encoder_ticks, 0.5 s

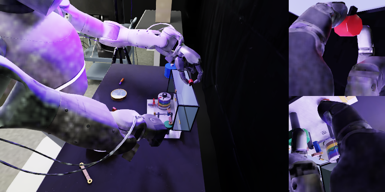R joints 117 -39 -60 91 -73 -19 9, 479 -147 126, -2 26 -96, -93 -36 -8, 27, tips -48 -74 194, -46 -113 199, -27 -77 97, -7 -80 92, 12 -87 82. L joints 65 -26 42 64 -110 25 -6, 635 88 219, 10 -50 -86, 99 11 5, 20, tips -45 77 188, -44 111 194, -27 81 97, -7 82 90, 12 88 79. Camera 516 -567 653, -10 77 -63, 99 13 0
3382,1601,1369,3080,1222,1830,2151,27,-48,-74,194,-46,-113,199,-27,-77,97,-7,-80,92,12,-87,82,2790,1754,2528,2782,795,2332,1983,20,-45,77,188,-44,111,194,-27,81,97,-7,82,90,12,88,79

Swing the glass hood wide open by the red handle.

3382,1601,1369,3080,1222,1830,2151,27,-48,-74,194,-46,-113,199,-27,-77,97,-7,-80,92,12,-87,82,2900,1871,2483,2478,749,2286,2130,19,-45,77,188,-44,111,194,-27,81,97,-7,82,90,12,88,79
